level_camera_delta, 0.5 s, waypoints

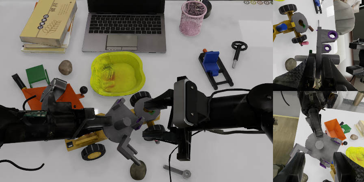R 28 490 264, -89 44 13, 6 -17 98, 44. L -72 527 276, 81 50 30, 56 -82 -16, 8. Camera 726, 0 83 56, 100 0 0

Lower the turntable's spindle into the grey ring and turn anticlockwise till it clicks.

R480513506498498503501 L500499499499500501492
